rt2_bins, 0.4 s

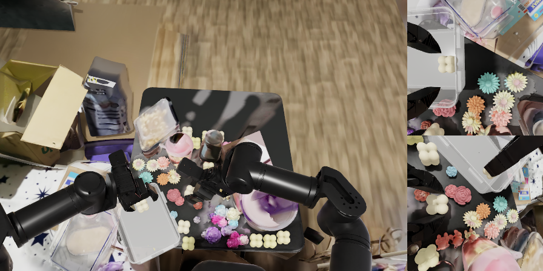R 431 98 58, 12 44 -89, 95 -31 -2, 44. L 377 257 71, 4 -9 -100, 47 -88 10, 65. Camera 59 42 1137, 49 2 -87, 5 -100 1

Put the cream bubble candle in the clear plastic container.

0 114 125 135 148 125 149 179 123 113 137 95 114 120 78
